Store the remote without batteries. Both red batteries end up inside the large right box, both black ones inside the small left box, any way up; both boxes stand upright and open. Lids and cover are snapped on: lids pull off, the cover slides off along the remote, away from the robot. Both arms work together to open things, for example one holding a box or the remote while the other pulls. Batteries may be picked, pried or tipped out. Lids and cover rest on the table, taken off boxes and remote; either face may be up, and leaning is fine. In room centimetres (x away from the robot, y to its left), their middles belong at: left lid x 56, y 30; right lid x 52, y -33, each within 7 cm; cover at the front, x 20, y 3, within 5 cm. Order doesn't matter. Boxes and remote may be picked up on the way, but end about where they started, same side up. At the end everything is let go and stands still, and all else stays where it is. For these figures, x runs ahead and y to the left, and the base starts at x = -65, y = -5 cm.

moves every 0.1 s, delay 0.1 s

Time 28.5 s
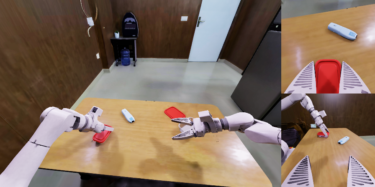C535 R545640359409538518520500598119e621569269 L442660377521583552593500462085e402587259 E500536

L501499501500500500460
L501499500500500500460
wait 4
R493503499500500500492 L500491500
R486506497500500500492 L500482500
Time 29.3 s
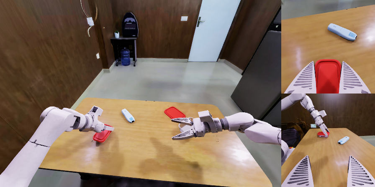C535 R545640359409538518520500598117e620569269 L442659377521583552593500462085e401586259 E500536

R469513493500499501495 L515474496501510498490
R456519489 L522472492503520499490
R448522487 L538482488504528497490
R446522486 L545493486504532497490
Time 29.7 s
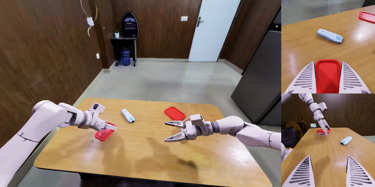C535 R533645357409538519520500598110e619572270 L453651373535581547583496445085e393576261 E500536

R452519487 L544498485504534497490e483460521
R459515488 L542495489505533497490e492471527
R473510492 L541492493506533497490
R482507494 L546491493506533496490
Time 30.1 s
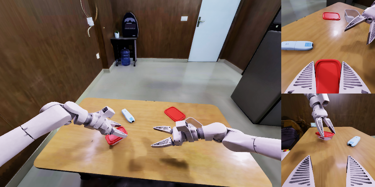C535 R516653354409538518520500598110e615576270 L474653363559577526547493412085e388564269 E500536

R491503497e497506496 L547489494506533495490
R496501498e499504496 L550490493506533494490
R498502495 L544491496505528495490
R498502496 L539491497504524496490
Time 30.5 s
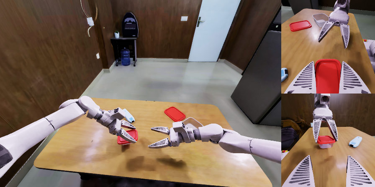C535 R513654354409537519520500598110e614578270 L493652356570572499502496400085e395565284 E500536

R498501497 L526493500504516497490
R498500497 L517494502503510498490e512488523
R499500498 L507499501501505499490e504487515
L498494509
